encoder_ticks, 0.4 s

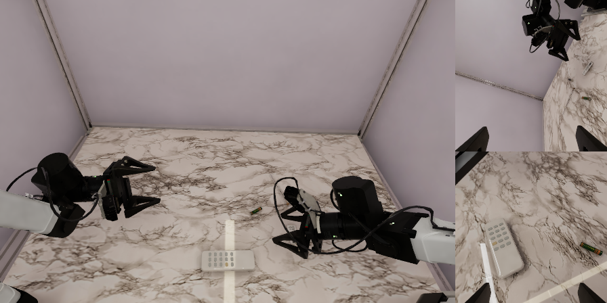R joints 40 67 28 3 -26 -11, 204 -135 123, 28 80 -53, 92 -39 -10, 79. L joints -17 87 24 74 71 60, 244 167 216, 6 -100 6, -33 -8 -94, 79. Camera -148 15 663, 76 -2 -65, 0 -100 4
2504,2810,2362,2087,1752,1928,79,1860,3040,2323,2889,2854,2727,79

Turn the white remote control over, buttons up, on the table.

2411,2727,2355,2030,1805,1999,80,1860,3040,2323,2889,2854,2727,80
